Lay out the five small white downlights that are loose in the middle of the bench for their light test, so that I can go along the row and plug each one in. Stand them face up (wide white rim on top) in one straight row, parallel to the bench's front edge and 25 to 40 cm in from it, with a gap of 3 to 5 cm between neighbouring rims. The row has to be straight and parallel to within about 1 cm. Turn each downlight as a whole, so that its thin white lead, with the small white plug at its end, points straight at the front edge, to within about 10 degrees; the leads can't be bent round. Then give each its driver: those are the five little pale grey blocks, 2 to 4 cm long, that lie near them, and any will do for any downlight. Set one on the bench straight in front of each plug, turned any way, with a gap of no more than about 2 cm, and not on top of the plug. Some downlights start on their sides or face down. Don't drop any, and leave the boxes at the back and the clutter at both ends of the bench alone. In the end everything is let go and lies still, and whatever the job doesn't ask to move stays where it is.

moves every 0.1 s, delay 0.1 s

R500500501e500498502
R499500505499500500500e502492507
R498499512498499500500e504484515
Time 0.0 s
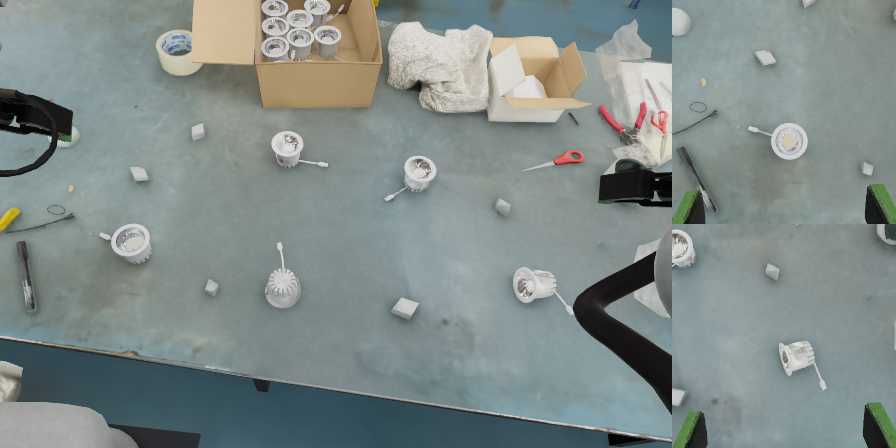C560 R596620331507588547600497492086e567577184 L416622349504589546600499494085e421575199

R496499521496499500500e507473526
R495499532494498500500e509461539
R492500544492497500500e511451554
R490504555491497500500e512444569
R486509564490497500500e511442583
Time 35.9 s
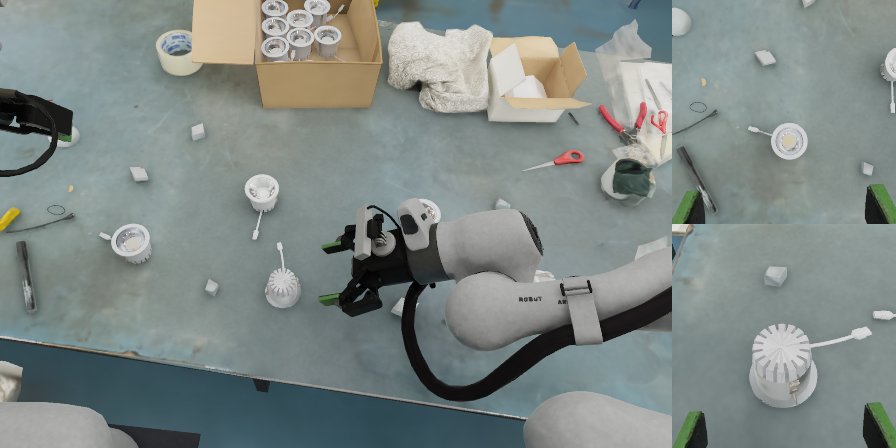C560 R503696336417556503504501600086e640609287 L416622349504589546600499494085e421575199

R476523503
R473525505
R473525506
R473524506
R473524507
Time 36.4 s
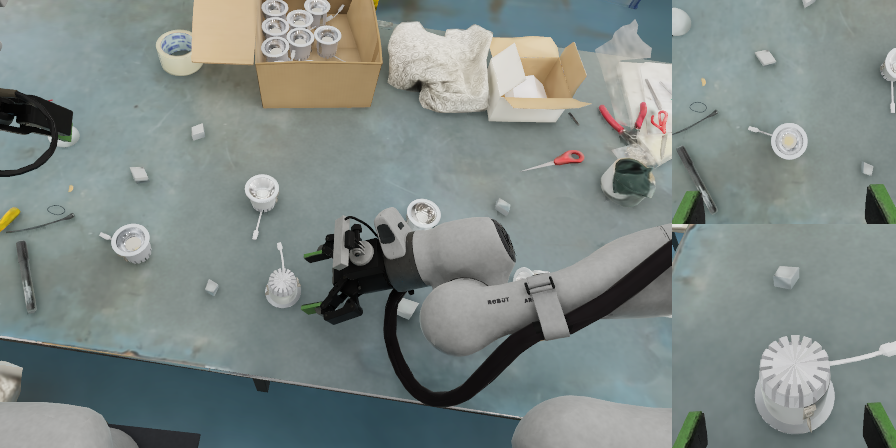C560 R495703334417555501501500600086e633611298 L416622349504589546600499494085e421575199

R473523507
R473522507
R480517507
R487512508
R495507508499503499500
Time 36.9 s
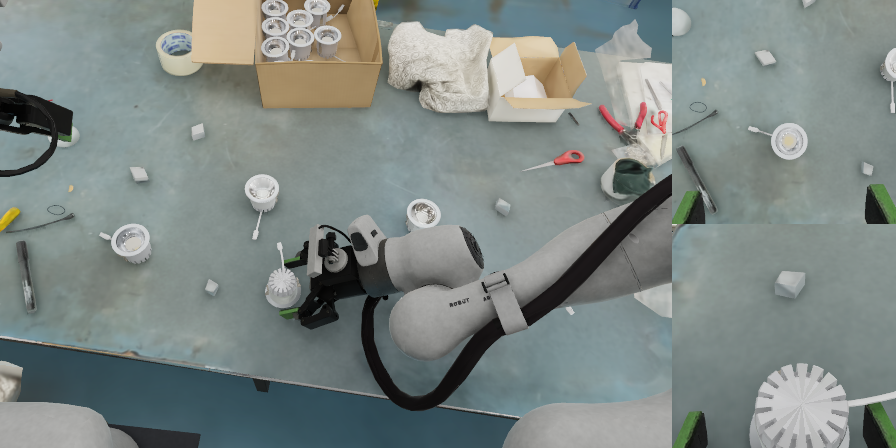C560 R486709334417555500500500600086e623614308 L416622349504589546600499494085e421575199

R499505508499503499500
R501504507499503499500
R500503506499503500500
R500503505500503500460
R498502503500502500460
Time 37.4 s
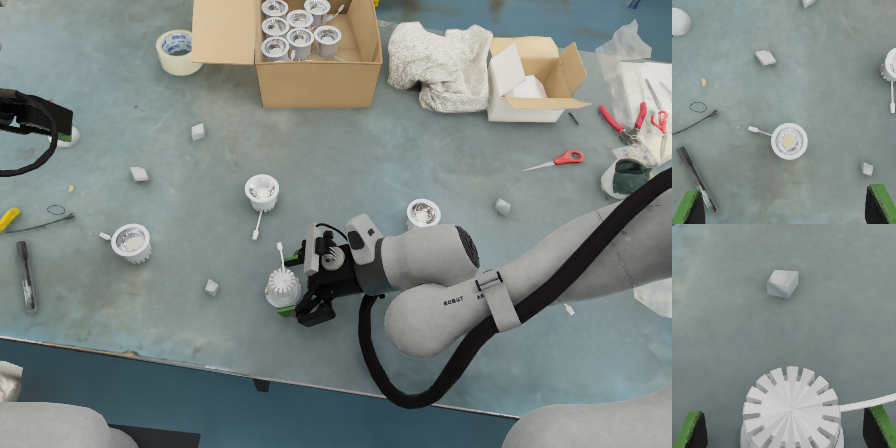C560 R486710336417556501502500600085e622614310 L416622349504589546600499494085e421575199

R498502501500501500460
R498501500500500499460
R500500500500500499460
R501500500500500499460
R502500500500500499460
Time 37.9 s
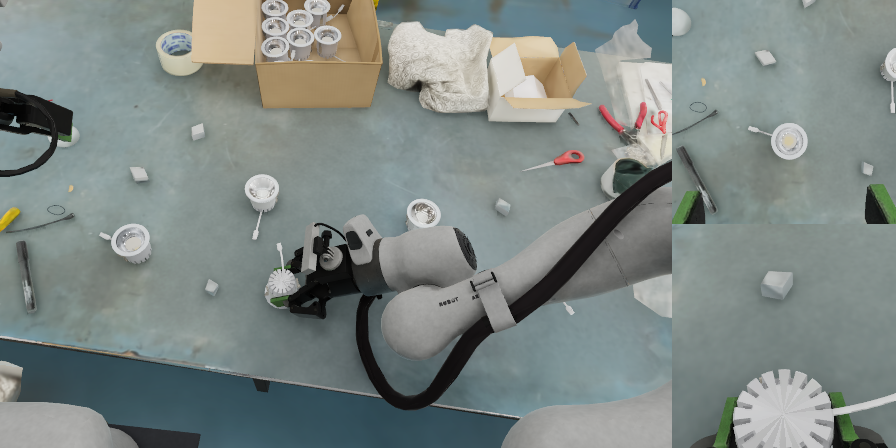C560 R485711336417555502503501600049e620614311 L416622349504589546600499494085e421575199

R502500500500500499460
R502500500500500499460
R502500500
R502487500
R502475500
R502463499
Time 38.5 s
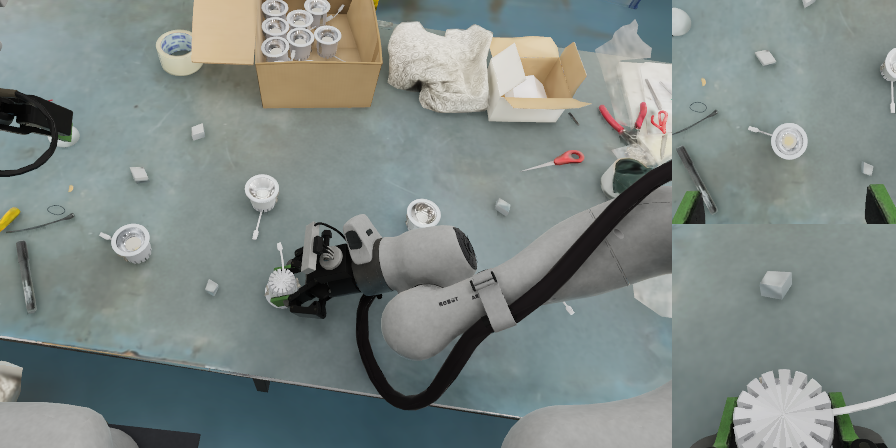C560 R485710337417556503504501600048e620613310 L416622349504589546600499494085e421575199

R502455497
R504466494
R506480493
R506491493
R504495494
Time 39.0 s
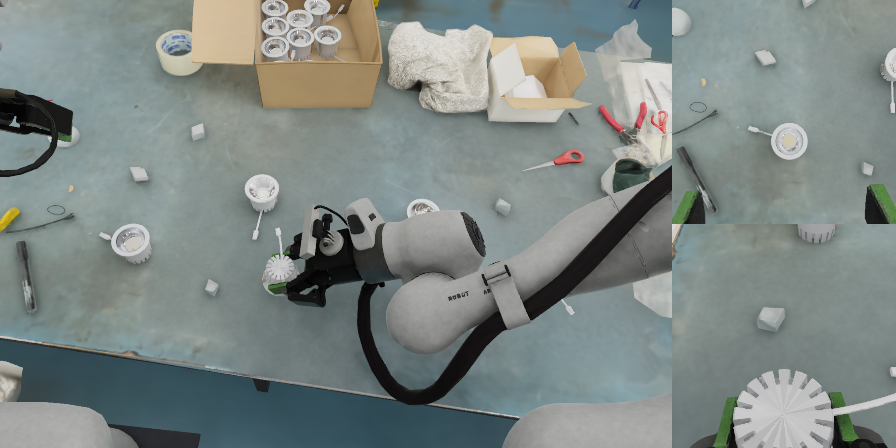C560 R484699338417556504505500600048e621605307 L416622349504589546600499494085e421575199

R502495495
R502495496
R502495497
R501496498
R500498499
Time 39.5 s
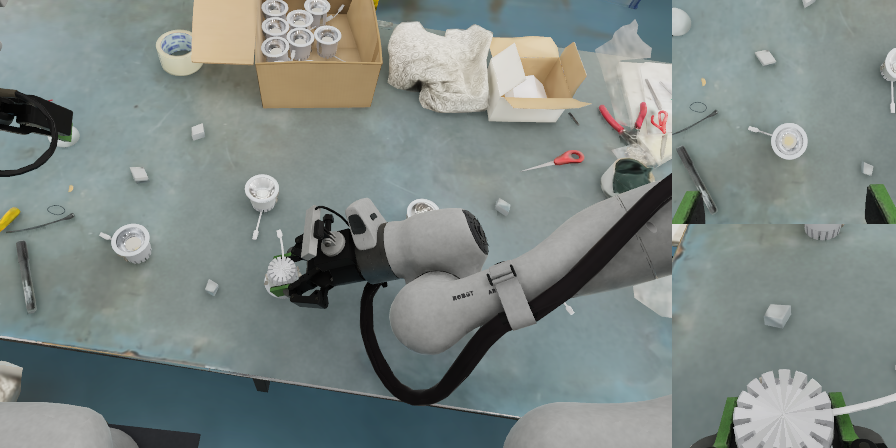C560 R485698337418556503504500600048e622604306 L416622349504589546600499494085e421575199

hold
hold
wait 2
R501501502496503496490
R504501504491507490490
R506501505488511485490
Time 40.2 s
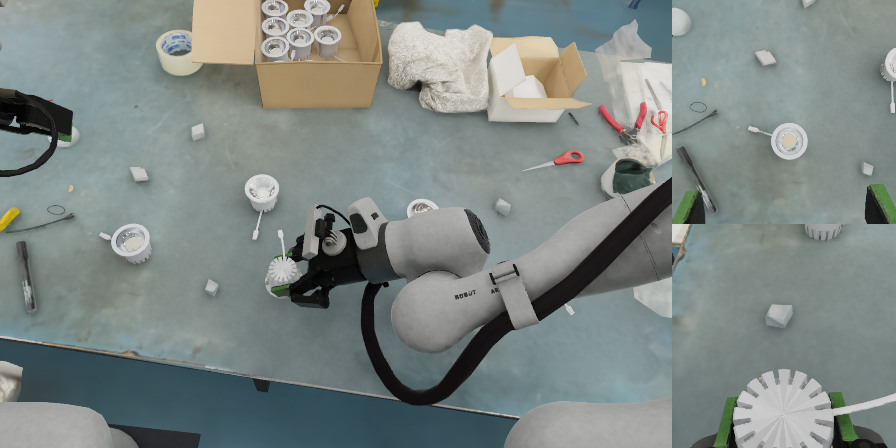C560 R486698336418557502505503600048e622603305 L416622349504589546600499494085e421575199

R509502506487512481490
R511503506487512478490
R513503506487513477490
R515503508487513476490
R516503510487514476490
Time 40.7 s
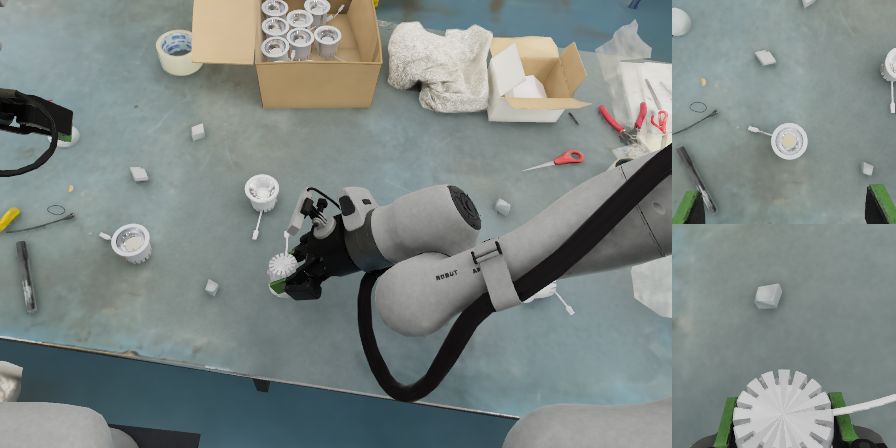C560 R487698337429570499521522595048e612588303 L416622349504589546600499494085e421575199

R515502512487514477490
R514501514487514477490
R513501515487514478490
R512500515487515479490
R511499515488515479490
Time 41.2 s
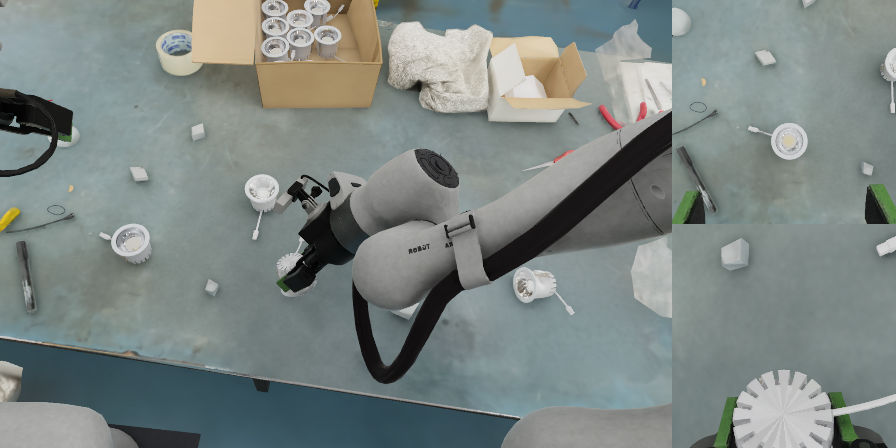C560 R492699337448585492542534584048e600573297 L416622349504589546600499494085e421575199

R510498515488515479490
R509497516488514479490
R510498517487514479490
R510498518487515480490
R510498518487515480490
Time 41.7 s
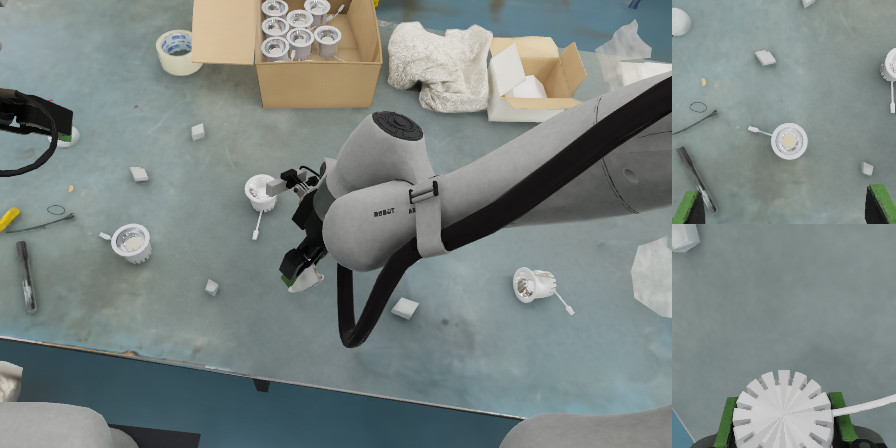C560 R495699338467592480564538567048e588567295 L416622349504589546600499494085e421575199

R510498517487515480490
R509498517487515481490
R508497516486515481490
R508498516486515481490
R506499515485515482490
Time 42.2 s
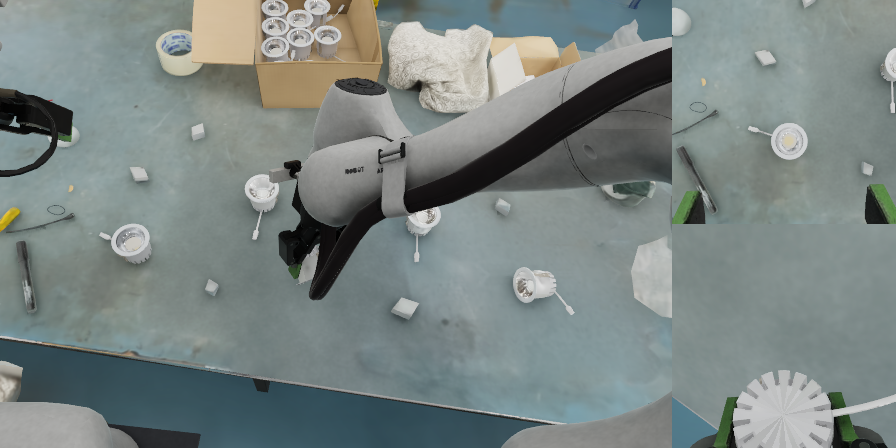C560 R499699340484593466582531548048e580568297 L416622349504589546600499494085e421575199

R505501514484515482490
R504503513484515483490
R503505514483516483490
R503506514483516483490
R503506514483516482490
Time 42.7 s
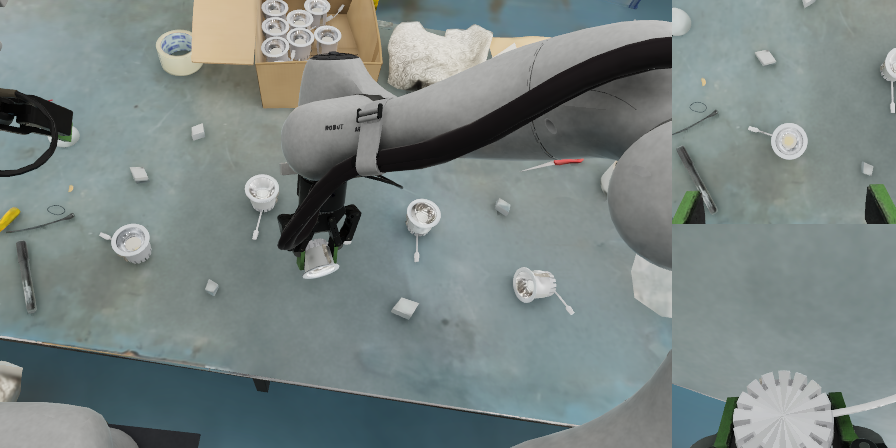C560 R503697342498587450594519528048e574573303 L416622349504589546600499494085e421575199

R503511514483516482490
R503515514483516482490
R502524512486513485490
R500529511490510489490
R499530509493507492490
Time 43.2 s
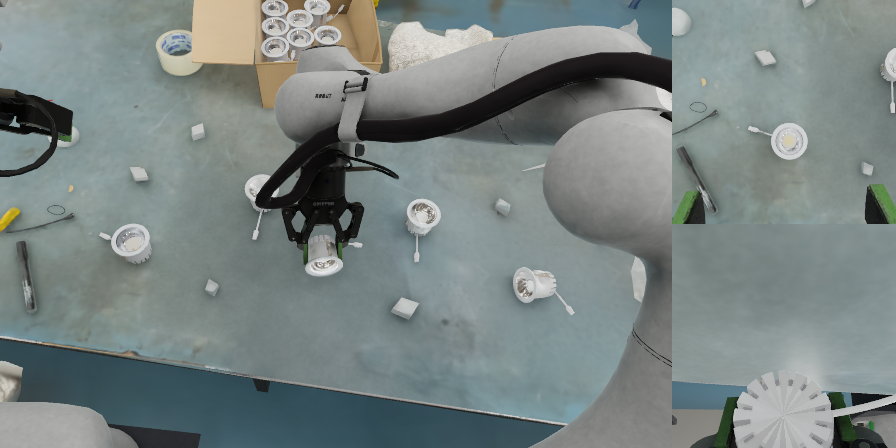C560 R506699344504575434599503510048e570584312 L416622349504589546600499494085e421575199

R499524508495505494490
R500520508497503495490
R501517508498502496490
R502516508499501497490
R503516507500501497490
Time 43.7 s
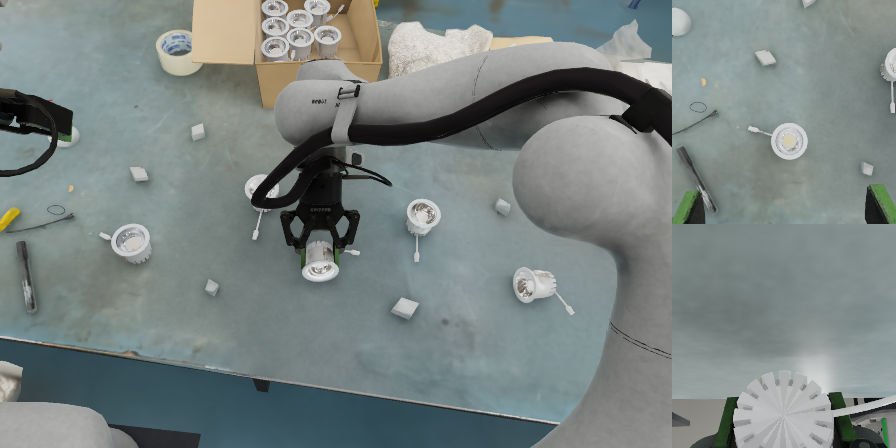C560 R505706344503571430600501505048e568592317 L416622349504589546600499494085e421575199

R504517507500501497490
R504518507501501497490
R504517508501501497490
R503515508501501497490
R502514508502500497490
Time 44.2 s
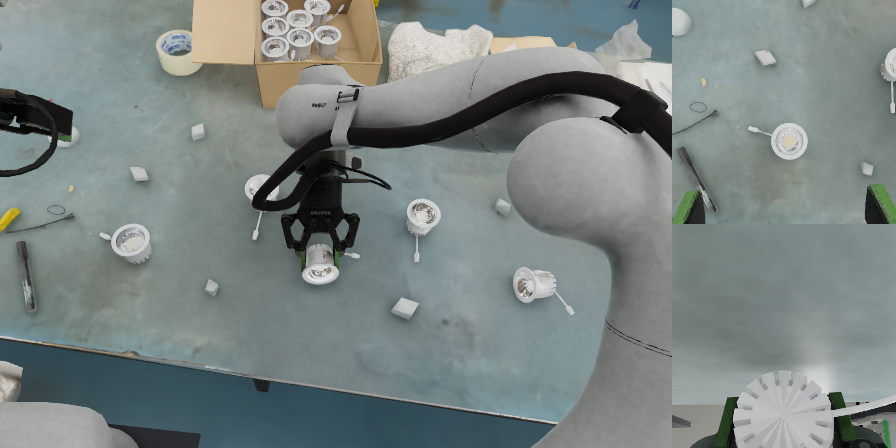C560 R505708344503570429600501505048e568594318 L416622349504589546600499494085e421575199

R502512508502500497490
R503511508502500497490
R503511509502500497490
R504511509502501497490
R503510508
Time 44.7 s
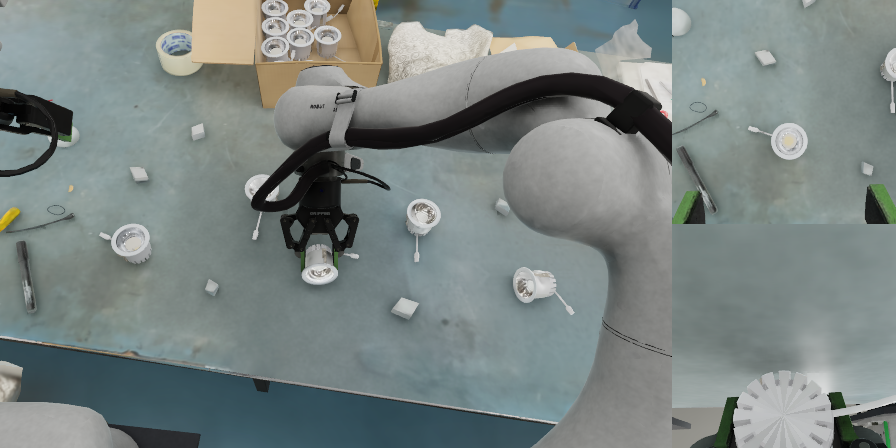C560 R505709345503570429600500505048e567594318 L416622349504589546600499494085e421575199

R502508505
R501505503
R500503502
hold
hold
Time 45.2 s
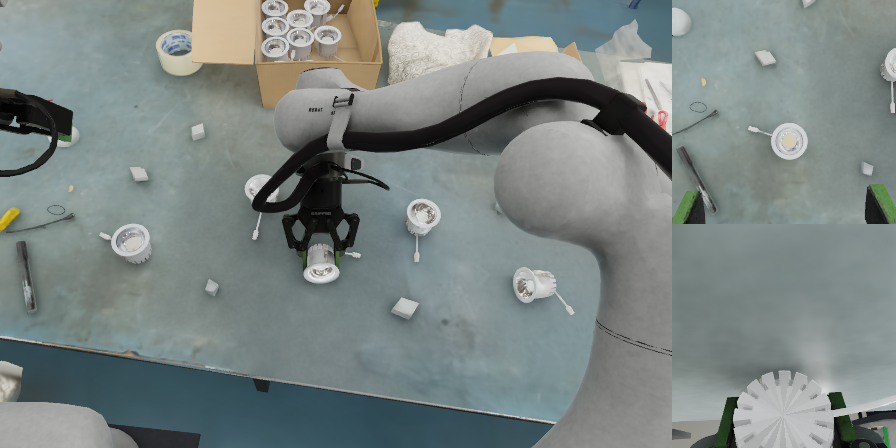C560 R505711346505571429600498504048e566596319 L416622349504589546600499494085e421575199

hold
hold
hold
R501499499500500500538
R501499499500499500538
R501499499500499500538
